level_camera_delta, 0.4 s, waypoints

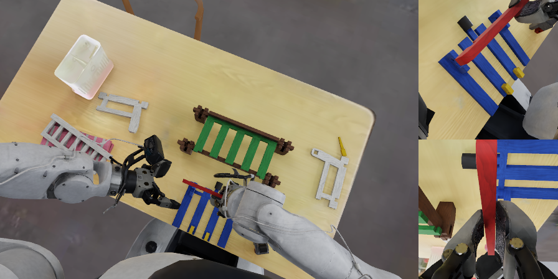R 34 813 37, -23 96 16, -39 6 -92, 10. L -89 781 63, 86 50 -5, 28 -56 -78, 119. Camera 920, 0 97 24, 100 0 0

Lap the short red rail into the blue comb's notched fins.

R497547489494501501490 L500500501500500500501
